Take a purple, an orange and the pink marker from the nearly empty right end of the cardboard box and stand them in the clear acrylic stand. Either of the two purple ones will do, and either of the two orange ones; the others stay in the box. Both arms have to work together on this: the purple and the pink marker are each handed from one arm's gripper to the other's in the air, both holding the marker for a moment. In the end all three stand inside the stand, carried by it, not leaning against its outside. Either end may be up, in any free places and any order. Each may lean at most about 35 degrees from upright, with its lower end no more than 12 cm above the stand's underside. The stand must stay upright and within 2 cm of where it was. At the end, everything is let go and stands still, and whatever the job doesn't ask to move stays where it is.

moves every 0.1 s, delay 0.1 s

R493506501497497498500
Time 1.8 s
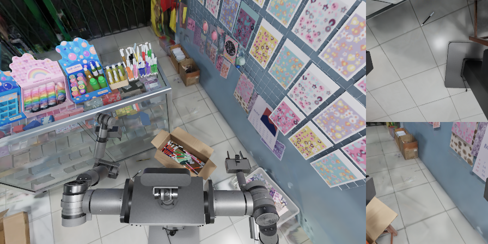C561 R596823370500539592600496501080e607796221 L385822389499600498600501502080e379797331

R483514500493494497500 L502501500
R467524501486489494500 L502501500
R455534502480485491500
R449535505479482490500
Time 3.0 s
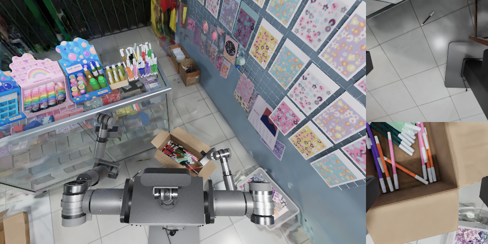C561 R540869373489598517569495572072e585815288 L385822389499600498600501502080e379797331

R463546505487489495495
R473550502492492497500
R481556499495496498500
R488553498496498498500
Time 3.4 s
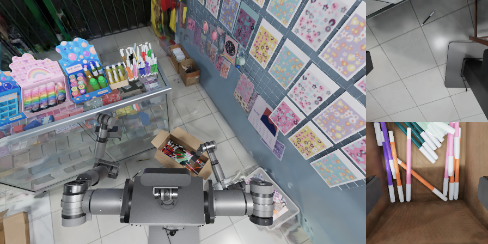C561 R531892375492600506563501578070e576812301 L385822389499600498600501502080e379797331

R492551496496499499500
R495534498496500499500
R497518496495500499500
R498508497
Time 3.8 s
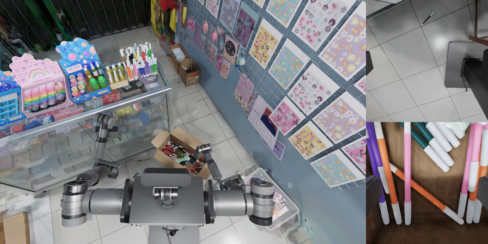C561 R529904374493600501563504577070e572810304 L385822389499600498600501502080e379797331

R499503498
R499501497
R499501497
R499502497
R499502497
R499501497
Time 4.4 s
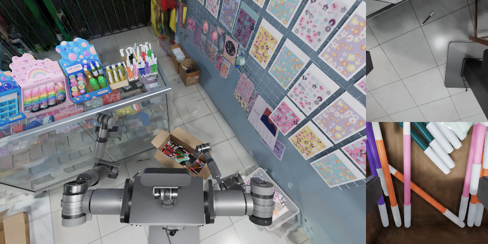C561 R529904374494600500563504578070e572809306 L385822389499600498600501502080e379797331

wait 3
R498503495496498504500
R496507490491496508500
R497510489489496509491
R498511490489497509491
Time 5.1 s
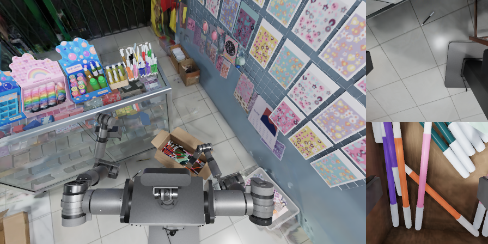C561 R526908369482597486556522580063e572808310 L385822389499600498600501502080e379797331

R500511495494499505478
R501509501499500501480
R500511499500500500480
R499513498500500500485
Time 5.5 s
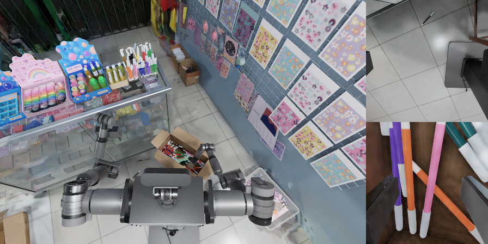C561 R527912369480596483555525579036e572806314 L385822389499600498600501502080e379797331

R498516498500500500494
R498518498
R498512498
R499506499
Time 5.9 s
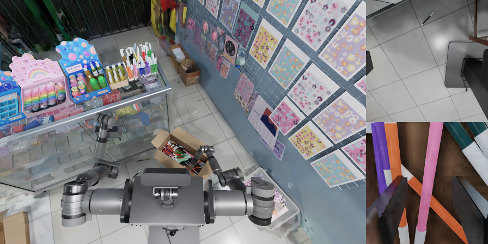C561 R527918368480597483555525579031e570804317 L385822389499600498600501502080e379797331

R499503501500500500470
R500501500500500500470
R500500500500500500489
R500501499499500500495
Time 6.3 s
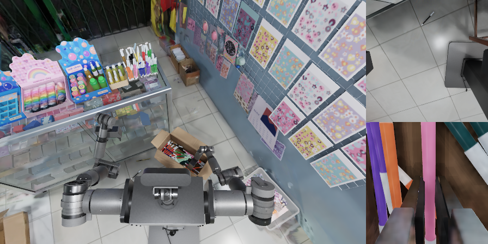C561 R526919368480597484555525580006e569804318 L385822389499600498600501502080e379797331

R500500500500500500495
R500499501500500500495
hold
hold
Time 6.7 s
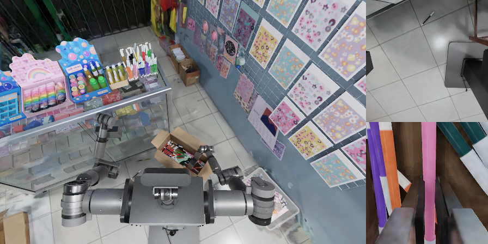C561 R526919368479596483555526579006e569803318 L385822389499600498600501502080e379797331

hold
hold
R500493500 L507499503502501499500
R500487501 L514498505504502498500
R498472503502500499495 L529495511508505496500
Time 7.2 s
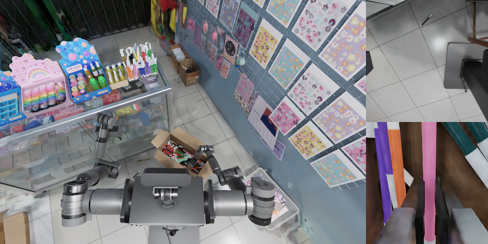C561 R525913369479596484555526579006e571806314 L389821391502600503600498500080e381798331

R499458505504500499495 L543493517512508495500
R499446510510500498495 L552491519514509494500
R500437515515500497495 L557490520515510493500
R496435519517500501495 L557490518515510492500
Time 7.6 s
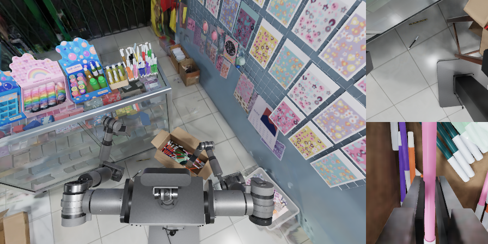C561 R525892374482598496556513582006e574810306 L408817399511597521599491488080e387800329

R495438519517500504495 L557490516516510492500
R492442522516500512495 L556488513516511493500
R488444524516499518495 L557487511516511492500e506509486
R490447525515500521495 L557486509517511492500e502510483
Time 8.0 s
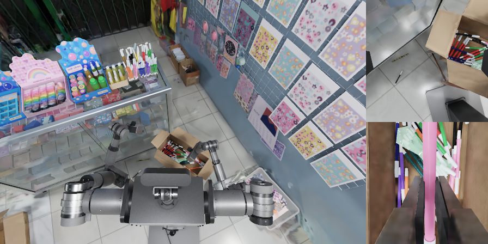C561 R520864384463590523554502584006e580813296 L436810407530585544593485467080e393804322

R488448525515499524495 L555486506518511492500
R488449524514499524495 L555485502517511492488
R488449525514499524495 L554485499517511492488
R486449525514499525495 L555483498518512492486e495510480
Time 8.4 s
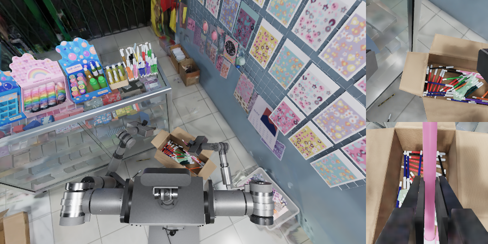C561 R513839396432562539551501586006e583814292 L460802409548565559584486448067e394808315

R486449525514499525495 L555482496518512492489e492508483
R486449524514499525495 L554481493518512492487
R486448525513499525495 L554481491518512492489
R485450525513499524495 L551483491517511492488
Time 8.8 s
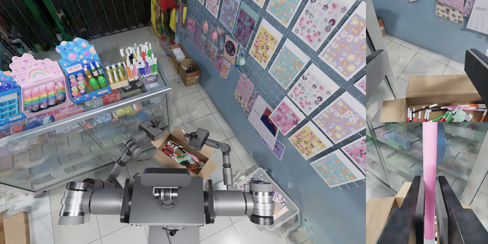C561 R508820404416529547549500587006e580814292 L480793408564542564573493432052e394811309

R486453524513499523495 L545484491516510493491e493502495
R489464518509499518495 L532490494511507495493e490500502
R492477512505500511495 L519496496506505498495
R496489506502500505495 L509498498503502499500
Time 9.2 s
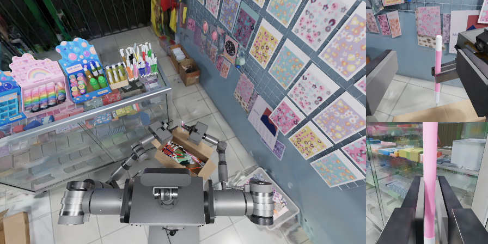C561 R504804413412499548548499588006e573812296 L495787405574525562565500424042e392812306

R498497501
hold
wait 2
L507500505500500500495
L514501509500500500495
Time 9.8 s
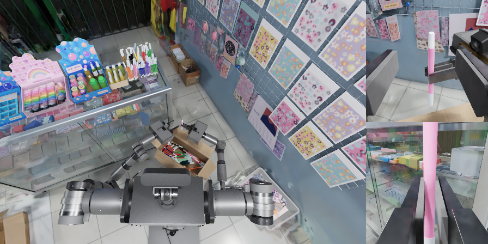C561 R504804413412498548548499588006e572812297 L496788405574525562564500424039e394811308

L522501514500500500490
L526501517499500499491e514492520
L521501515500500499492e507492519
L513502511501501501494
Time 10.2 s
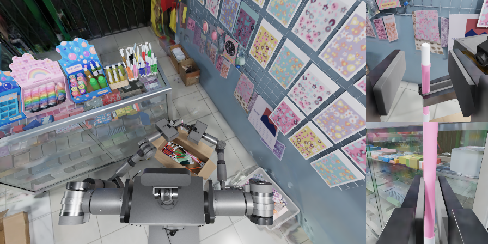C561 R504804413412498548548499588006e572812297 L505789412574525562564500423027e398809313

L506501506500500500473
L501499502500500500474
L500500500500500500493
L500499500500500500495
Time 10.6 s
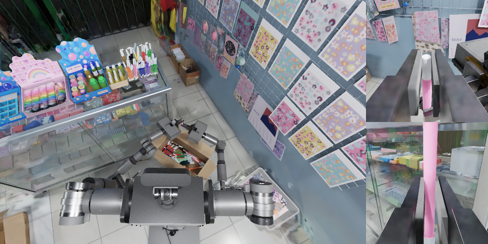C561 R504804413412498548548499588006e572812297 L507789413574525562564500423006e399808315

L500500500500500500495
L500500500500500500495
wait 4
R500500500500500500519
R500500500500500500519
R500500500500500500508
hold
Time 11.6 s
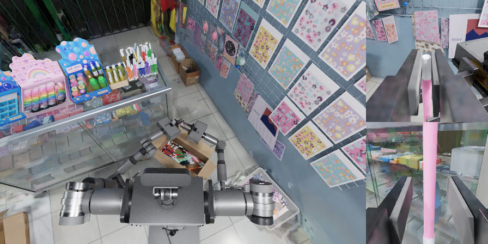C561 R504804413412498548548500588025e572812296 L507789413574525562564500423006e399808315

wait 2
R506500497 L497497502
R511500495 L493495504
R520505489498502499512 L485486510500497500495
R528510484496503499512 L479477516500495500495
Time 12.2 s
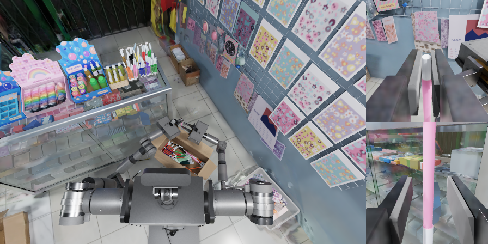C561 R508803411413498549549501587033e573813292 L504787414574526563565499424006e399807318

R524526481488509497508 L477461523501490499495e506491517
R517542481480515494505 L475449528501485500495e518487522
R510549478476517493507 L477442528501483500495
R506550478475518494506 L478441528501483499495
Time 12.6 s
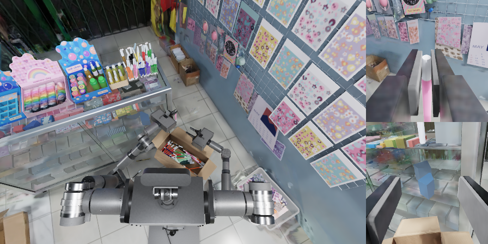C561 R517821403427523564568521570046e572814276 L491767427556526578581500442006e404801327

R506550478475519494507 L477442530501483499495e517472537
R505549478475519494505 L476445531501484499495e506466544
R504548478475519494507e470491478 L470447534503483501495
R504547479475519494505e469490487 L469449534502482500495
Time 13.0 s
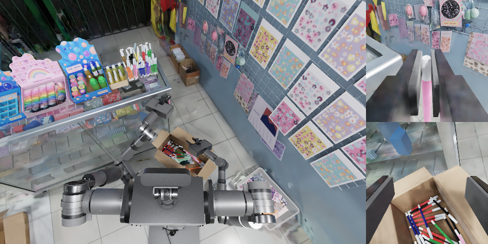C561 R521844394451556567587535534056e560811265 L479746441534525591594500465006e411788341

R505547480476518493507 L469453535500483500495e502457540
R503544482476518495505 L468454536501483500495e492452543
R503546481475519495507e469488514 L462454539502482502495
R502546481475519495505e480493521 L462456539502482501495
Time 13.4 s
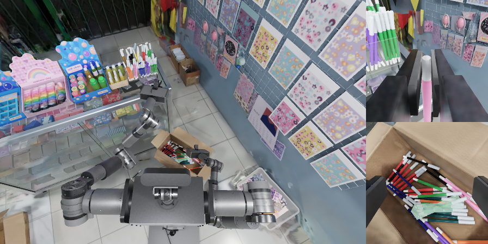C561 R524866385475583550594532493066e546805268 L463729457508525596600500492006e413770355

R504545483476517493506 L465460538501483500495e494449530
R503545484475518494505 L467463536500484500495e488445530
R502545483475519495507e496497545 L472469526502488501495
R503544485476518494506e508500552 L483479515501492501495
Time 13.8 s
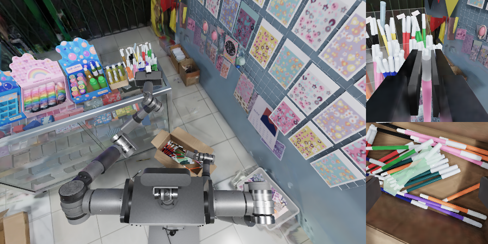C561 R525885376491597523590518460075e541803280 L453716469490524597599500510006e412755363

R506543491480514494505 L493491507500497500495e490481509
R504540494484511495500 L499495502e484486508
R501528497491506498500 L497498501
R499515503e519505517 L498499500
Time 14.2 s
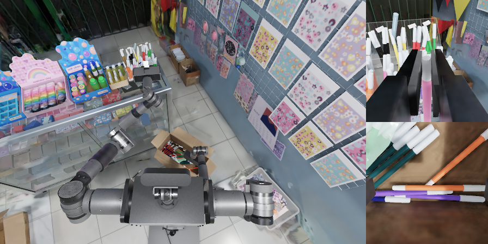C561 R526902372499600499582501443080e545802297 L450715471487525596599500513006e409749366

R500507503e516507508
R506503502 Le496496502
Le495495502
hold
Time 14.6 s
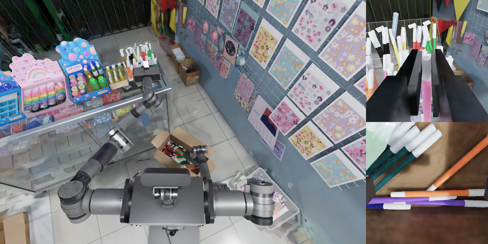C561 R527903373499600499582500443080e548803299 L450715471487525596599499513006e408748366

hold
hold
R500501499 L494494505
L488488509
R499502498499500500493 L476476517500501500507
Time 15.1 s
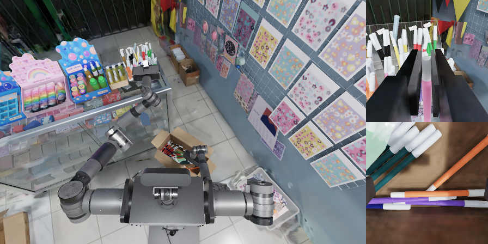C561 R527903373499600499582500443080e549804300 L449712472487525596599499513006e406745367

R499504496499500500493e511505502 L467467525500503500500e474472509
R498505495499500501488e514507500 L460464528e472470509
R501507495500499500490 L459466528501501500500
R501507493499500500486 L462476529
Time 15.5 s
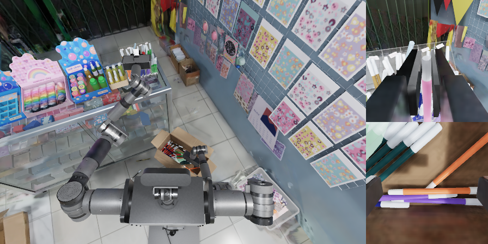C561 R526905371498600498583500444063e552805300 L433698485492524597600500508006e397735370

R498507492498500501488 L461485530
R498508492499500501485e509504500 L465493529
R498507492499500501488e511505500 L467499529
R502508493499499500486 L478508518e498502499
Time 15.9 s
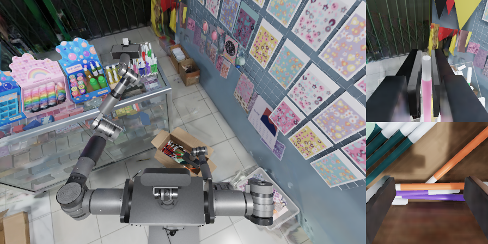C561 R525908368497600497583501444047e553806300 L421696497492524597600500508006e392730371

R500508493499500500488 L490518507e502516498
R498508492499500500485 L498525502
R497507492498500501488 L500527501
R497507492498500501486e509503502 L498529502498501500500
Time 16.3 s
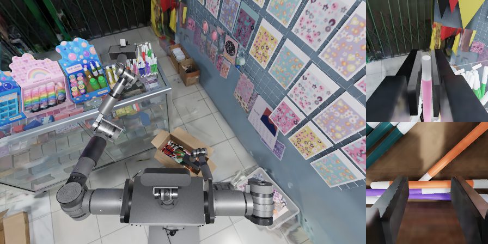C561 R523911364496600494583500444024e556807300 L418706499492525597600500509006e391736370

R498507493499500501488e510504502 L497531503
R501507494499500500489 L496530503498500499500e502517497
R500507494499500500492 L496531504496499498500e504515497
R499507497 L498530504496500498500
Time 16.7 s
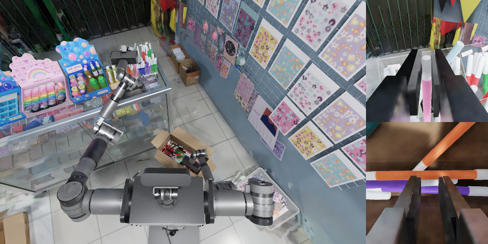C561 R523914362495600493583500444010e557807300 L417718500492528596600499509006e391742369

R499507499 L499527504497500499500
R499506500 L498528503497500499500
R499506500 L498527503497500499500
R499505501e507501507 L497525504497500499500
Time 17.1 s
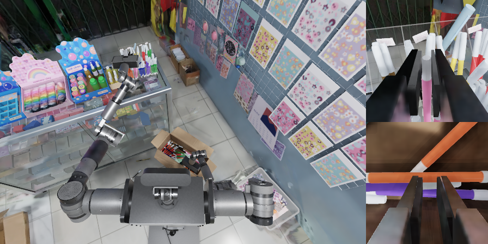C561 R522917362495600492583500444010e558807302 L417729502493532594600498508006e391746368

R499504501e507501506 L498525504496500499500
R503503502 L499518502497499499500
L500511501
L500506501
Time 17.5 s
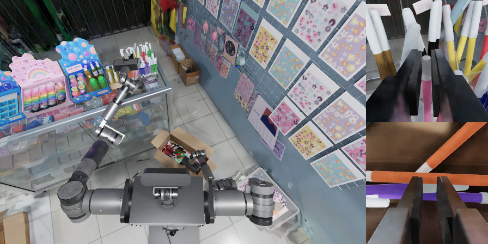C561 R522918362494600492583500444010e559807303 L416735503492535593600497509006e391747368

L500503500
hold
hold
hold
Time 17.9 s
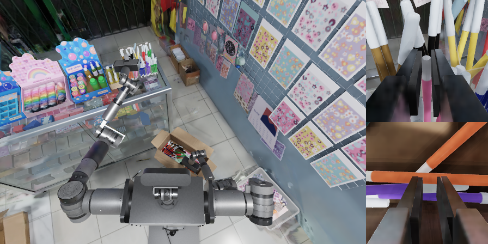C561 R522918362494600492583500444010e559807303 L416736503492536593600497509006e391748367

hold
R501501501 L500500500500500500514
R502501503 L500499500500500500512
R504501505501499499500
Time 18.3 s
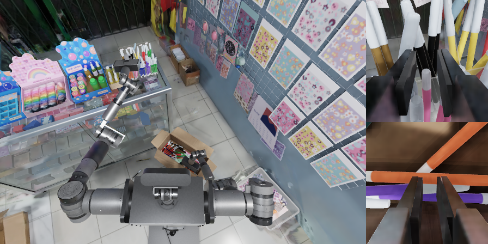C561 R522918364495600493583501444010e559807304 L416736503492536593600497509019e391748367

R507500508502499498500
R507500509503499499500
R507501509502499499500
R507501509502499498500 L500494497
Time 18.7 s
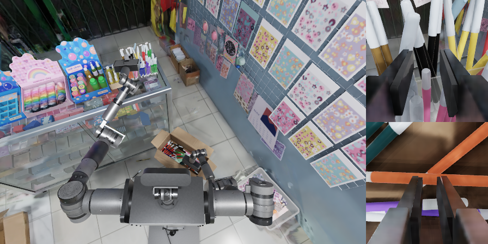C561 R525918367496600496583501445010e560807305 L416736503492536593600497509019e391748367

R507500510 L500488495
R508500509502499499500e509501505 L506481487500502500506
R508500509502499498500e509502504 L511477478500503500506
R508501507 L526488465501506499500
